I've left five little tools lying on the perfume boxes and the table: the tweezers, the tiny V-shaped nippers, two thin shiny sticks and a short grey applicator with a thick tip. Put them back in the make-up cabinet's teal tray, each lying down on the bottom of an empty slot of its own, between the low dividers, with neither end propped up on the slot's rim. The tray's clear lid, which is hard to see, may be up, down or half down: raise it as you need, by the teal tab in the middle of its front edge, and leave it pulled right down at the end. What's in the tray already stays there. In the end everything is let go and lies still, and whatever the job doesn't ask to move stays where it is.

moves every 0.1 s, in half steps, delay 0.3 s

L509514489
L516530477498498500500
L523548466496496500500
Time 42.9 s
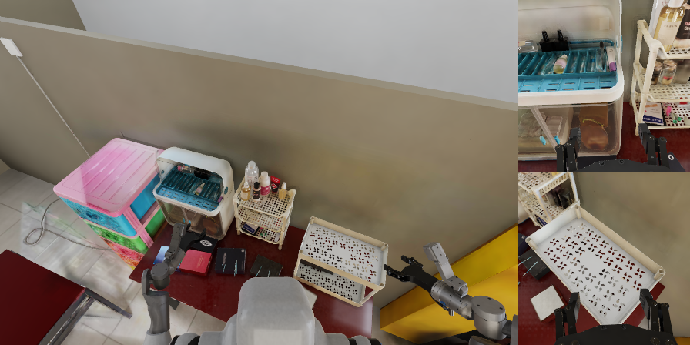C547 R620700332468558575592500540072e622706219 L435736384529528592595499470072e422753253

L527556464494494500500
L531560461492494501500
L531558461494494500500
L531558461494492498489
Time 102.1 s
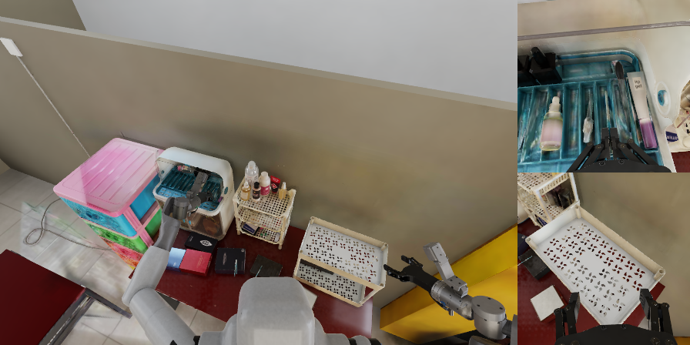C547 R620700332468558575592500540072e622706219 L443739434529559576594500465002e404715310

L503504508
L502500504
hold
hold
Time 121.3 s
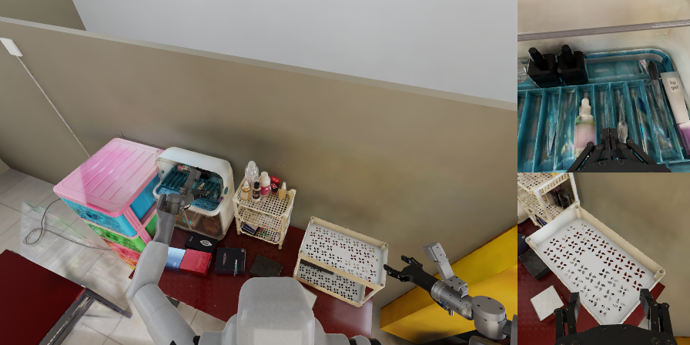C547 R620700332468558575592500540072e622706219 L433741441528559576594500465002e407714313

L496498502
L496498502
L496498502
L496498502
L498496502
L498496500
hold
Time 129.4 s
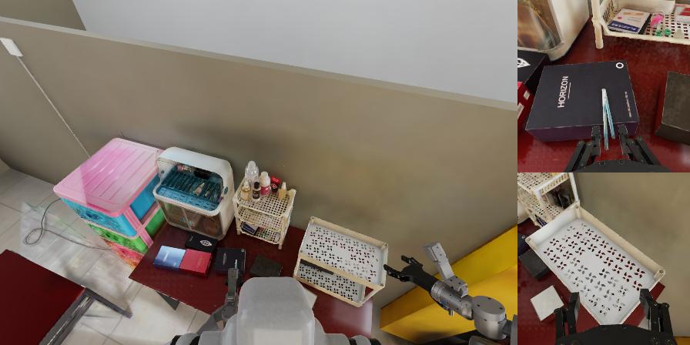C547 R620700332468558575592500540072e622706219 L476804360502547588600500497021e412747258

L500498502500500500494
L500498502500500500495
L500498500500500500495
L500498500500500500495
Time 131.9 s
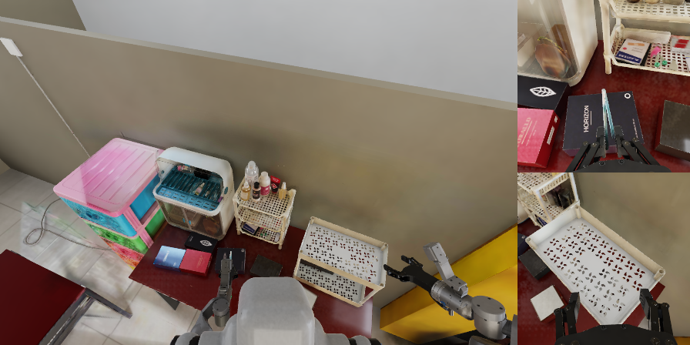C547 R620700332468558575592500540072e622706219 L470780360503547588600500497012e415746243

hold
hold
hold
hold
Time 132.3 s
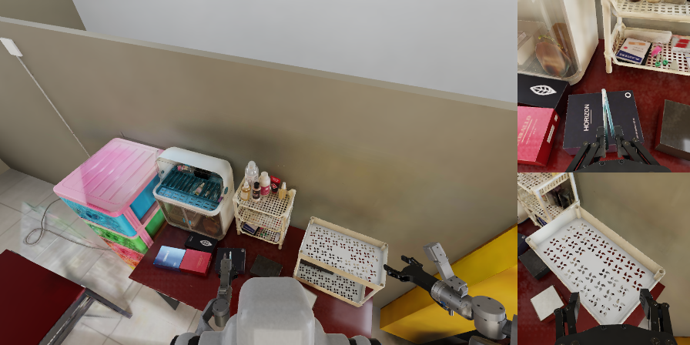C547 R620700332468558575592500540072e622706219 L470781360502547588600500497012e424748236

hold
L487486511
L473474520502502500500
L451450538506504502500
L435438547506506502500
L424422552510506501500
L420418550510506501500
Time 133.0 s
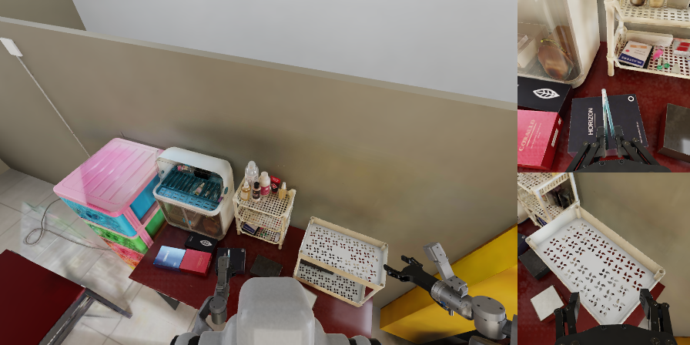C547 R620700332468558575592500540072e622706219 L467777362504548588600499496012e422747237

L418416549508506501500
L416412549506506502500
L418412551506506504500
L418416553506504504500
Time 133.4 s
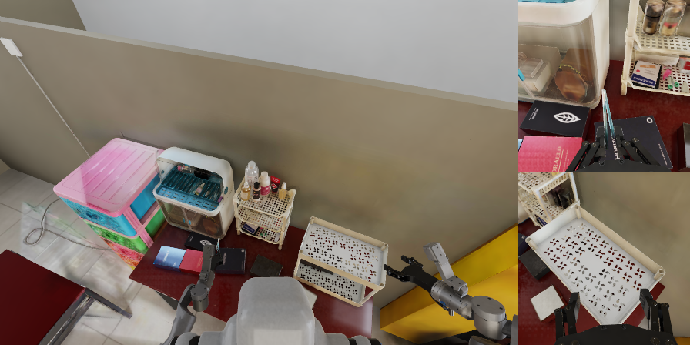C547 R620700332468558575592500540072e622706219 L453764372510544589599498490012e413743241

L428430550504504504500
L435438547
L445450546500502502500
L452454548500504502500
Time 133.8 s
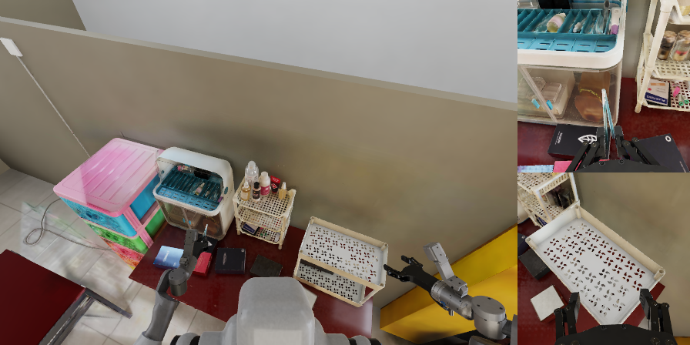C547 R620700332468558575592500540072e622706219 L439748381515542590599498484012e406739248

L452460552498504502500
L452464554498504502500
L456472558
L459478561498502502500
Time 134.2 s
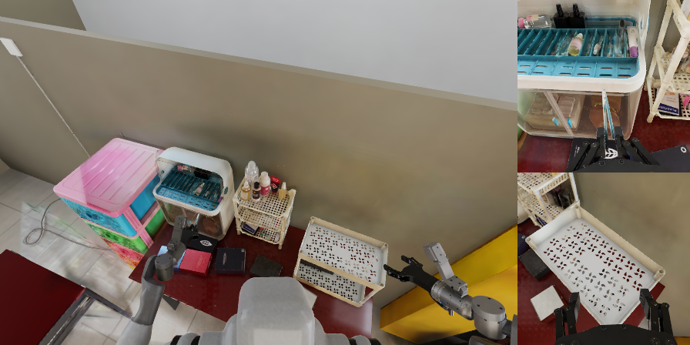C547 R620700332468558575592500540072e622706219 L429739390518543589598499481012e400735258

L465484563496504502500e470446558
L463484565496504502500e477448560
L463490567494504502500
L465490569496504502500
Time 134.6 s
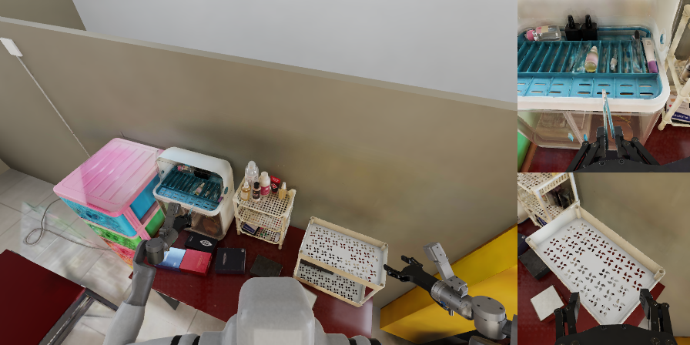C547 R620700332468558575592500540072e622706219 L422735399520544587598500478012e395728267

L467492569496504502500
L469496571496504502500
L474498572496504500500
L477498570494502500500
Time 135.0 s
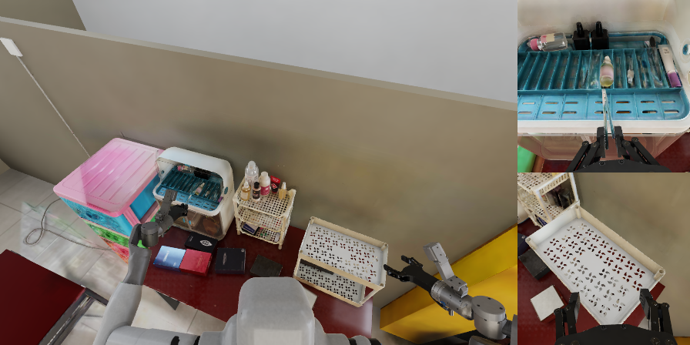C547 R620700332468558575592500540072e622706219 L415733414523548584596501474012e392720282

L477500570494502500500
L480502572496504500500
L481506566496502500500
L486508555496502500500
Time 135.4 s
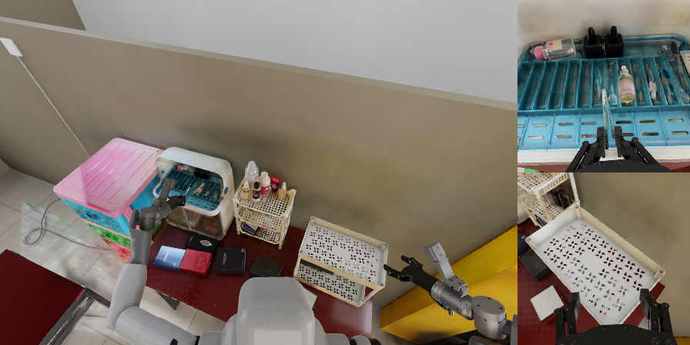C547 R620700332468558575592500540072e622706219 L411735427525553581596501470012e396717296

L491504543
L493504535
L494506529500500500500
L496508522
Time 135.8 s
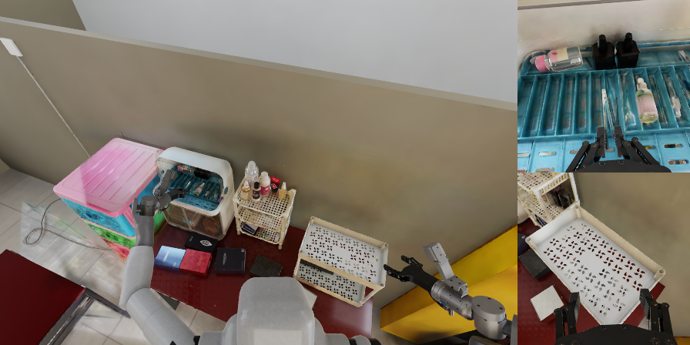C547 R620700332468558575592500540072e622706219 L408737439527555579595500468012e403713309

L497504514
L499504512498500500500
L499504512
L499504514
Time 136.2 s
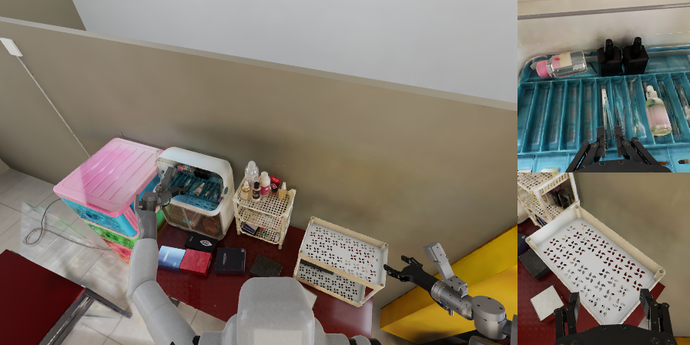C547 R620700332468558575592500540072e622706219 L408738444527555579595500467012e407710315

L499506512
L499506512
L499502508
L498500504
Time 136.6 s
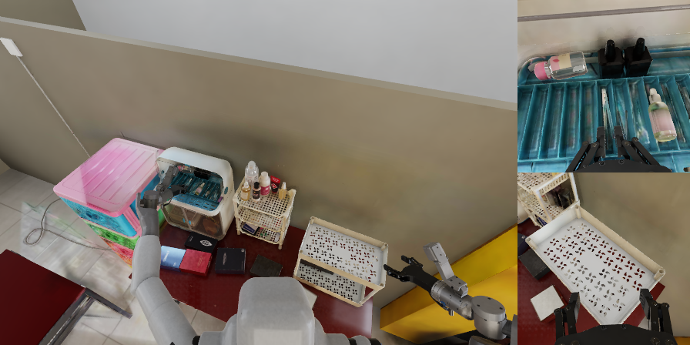C547 R620700332468558575592500540072e622706219 L408740447528556578594499467012e409709318

L496498502
L496498502
hold
hold
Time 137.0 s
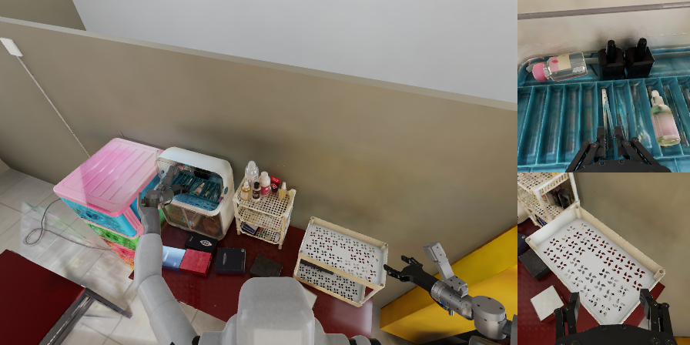C547 R620700332468558575592500540072e622706219 L408741448528556578594499467012e411708319

hold
L498498500500500502514
L498498500500500502506
hold
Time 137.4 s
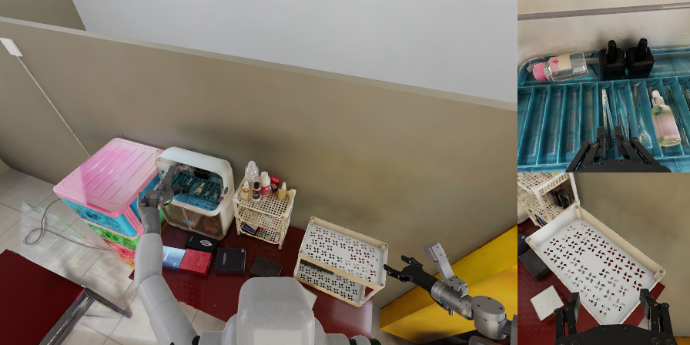C547 R620700332468558575592500540072e622706219 L408741448528556578594499467012e411708319

hold
hold
hold
hold
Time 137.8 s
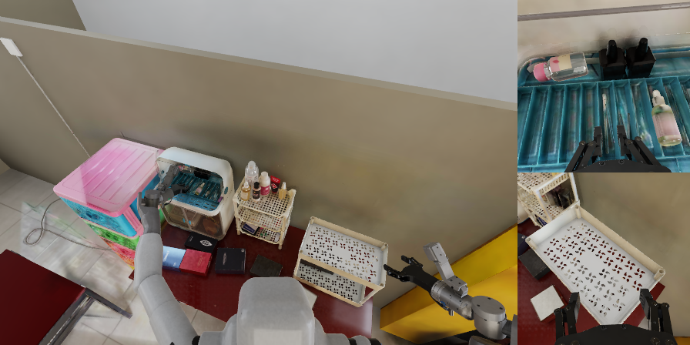C547 R620700332468558575592500540072e622706219 L408741448527556578594500467019e410708319

L495488484
L490476469
L491456461
L499440460502500498500
L507414467506500498506
L512402471506500500506
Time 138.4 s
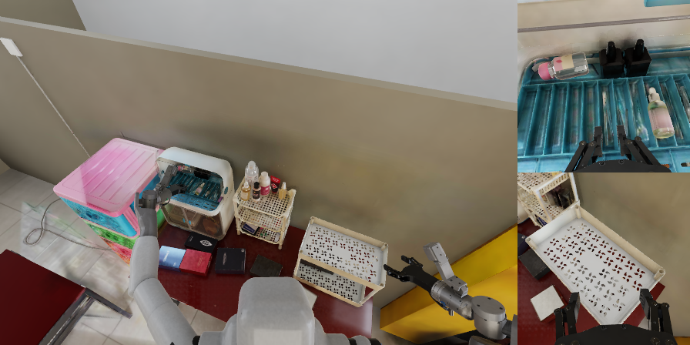C547 R620700332468558575592500540072e622706219 L407737444527556578595500467019e407708316

L521390480508502499511
L521382486508500497508
L519398492506500498511
L518414499506500500508
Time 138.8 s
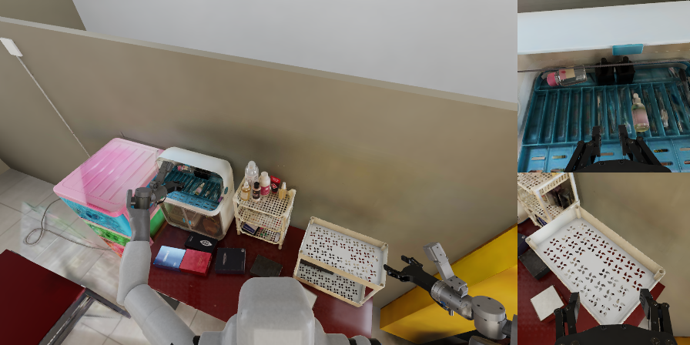C547 R620700332468558575592500540072e622706219 L409720438527554579595500467024e402707310

L514438503504500500506
L514452505
L510468505
L507478508
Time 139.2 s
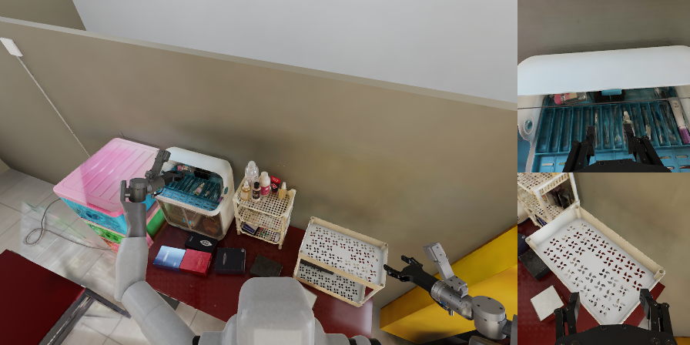C547 R620700332468558575592500540072e622706219 L412701436528551581595500468037e401701312

L505486510
L505488510
L502494506e498486500
Le496490496
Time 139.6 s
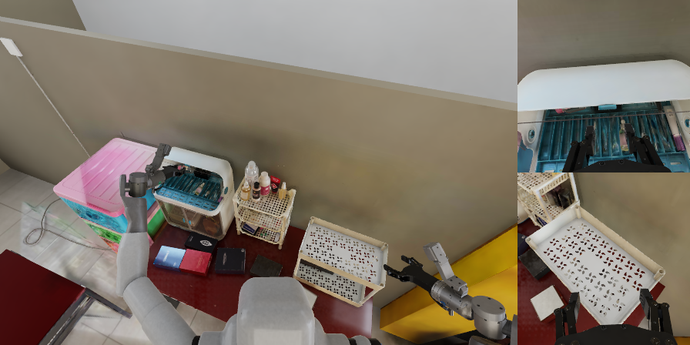C547 R620700332468558575592500540072e622706219 L414695437528550582595501468038e403698314

L494502500
hold
hold
hold
